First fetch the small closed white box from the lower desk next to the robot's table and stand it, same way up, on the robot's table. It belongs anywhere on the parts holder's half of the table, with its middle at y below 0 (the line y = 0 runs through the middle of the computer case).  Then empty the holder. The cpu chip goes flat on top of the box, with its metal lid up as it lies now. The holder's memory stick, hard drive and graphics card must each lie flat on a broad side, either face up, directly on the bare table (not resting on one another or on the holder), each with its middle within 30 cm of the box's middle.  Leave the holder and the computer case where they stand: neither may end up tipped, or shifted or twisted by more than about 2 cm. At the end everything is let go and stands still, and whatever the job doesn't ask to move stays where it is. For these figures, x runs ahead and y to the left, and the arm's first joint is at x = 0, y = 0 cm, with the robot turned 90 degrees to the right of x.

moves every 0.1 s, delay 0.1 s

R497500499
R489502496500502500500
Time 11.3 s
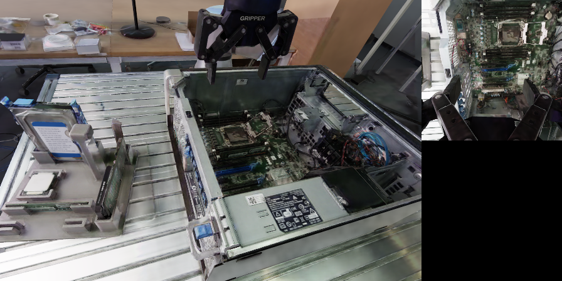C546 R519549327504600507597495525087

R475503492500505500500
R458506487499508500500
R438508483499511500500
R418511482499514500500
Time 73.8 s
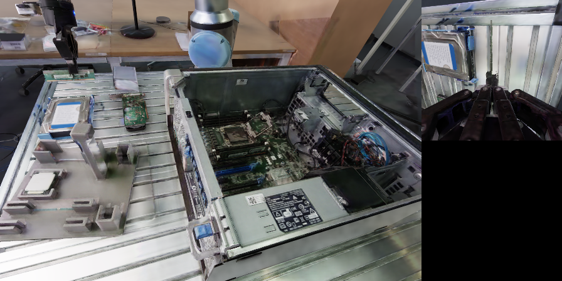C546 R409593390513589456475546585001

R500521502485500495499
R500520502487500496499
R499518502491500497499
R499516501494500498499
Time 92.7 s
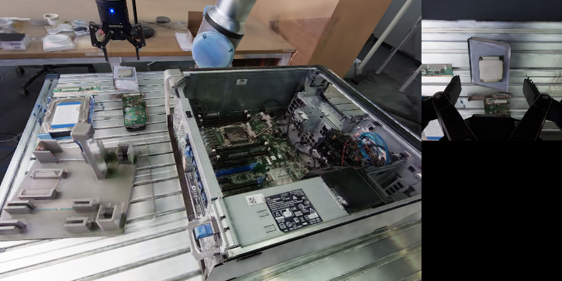C546 R442585406501600500596499529087

R500475500
R499474500
R499480500
R499486500
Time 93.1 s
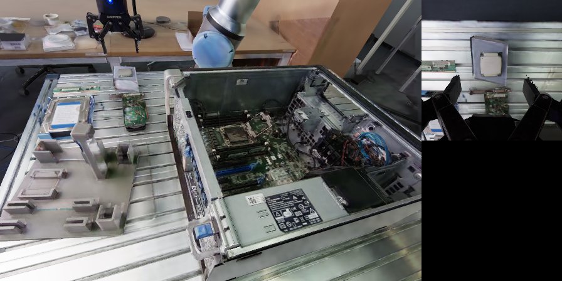C546 R442579406501600500596499529087

R500492500
R500495500
R500498500
hold
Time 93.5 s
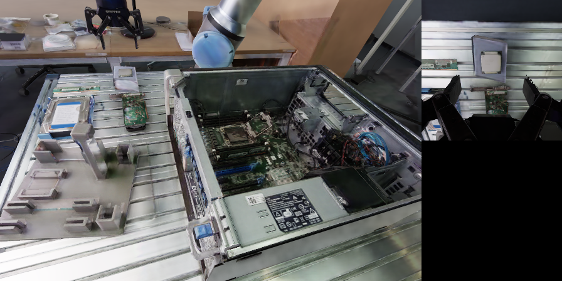C546 R442577406501600500596499529087

hold
hold
hold
hold
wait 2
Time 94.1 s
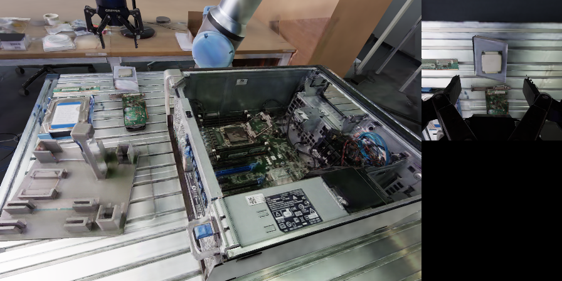C546 R442577406500600500596500529087

hold
hold
hold
hold
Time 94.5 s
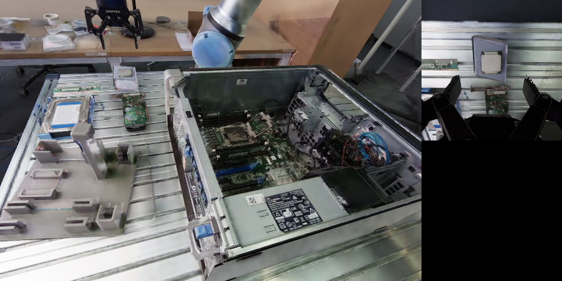C546 R442578406500600500596499529087

hold
hold
hold
